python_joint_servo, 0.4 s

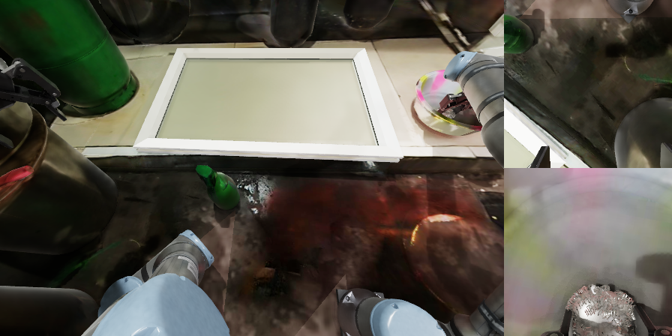R joints -112 -135 -59 -66 94 -22, 722 -716 129, 18 0 -98, 0 -100 0, 51. L joints -42 -66 -85 -118 90 -178, 282 419 482, 0 1 -100, -72 70 1, 88. Camera 74 0 754, 49 7 -87, 7 -100 -4
right.servo_j([-1.950, -2.357, -1.037, -1.155, 1.639, -0.383])
right.gripper.move(0.051)
left.servo_j([-0.734, -1.160, -1.485, -2.064, 1.575, -3.114])
left.gripper.move(0.088)

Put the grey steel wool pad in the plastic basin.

right.servo_j([-1.949, -2.358, -1.046, -1.145, 1.638, -0.382])
right.gripper.move(0.010)
